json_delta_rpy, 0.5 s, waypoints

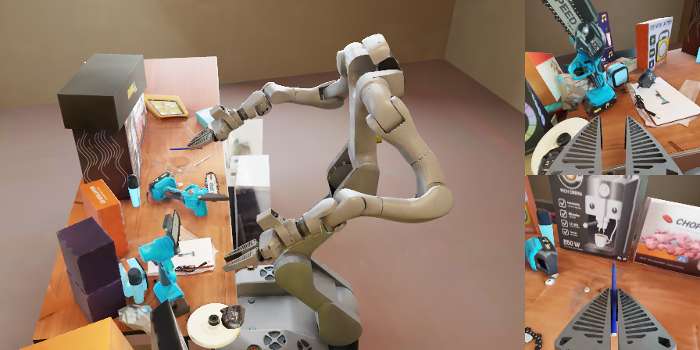R 384 -260 75, 85 14 -51, 23 -96 13, 8. L 223 472 111, 87 3 -49, -6 -98 -17, 41. Base. Camera 172 1645 1228, -3 -82 -56, -100 4 0

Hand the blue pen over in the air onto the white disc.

{"right": {"position": {"x": -18.2, "y": 106.1, "z": 33.1}, "rotation": {"roll": -11.1, "pitch": -6.1, "yaw": 31.0}, "grip": 0.00}, "left": {"position": {"x": 27.2, "y": -121.8, "z": 29.8}, "rotation": {"roll": 11.4, "pitch": -1.7, "yaw": -25.8}}, "base": {"forward": -0.2, "left": 0.0, "turn_left": 0.0}}
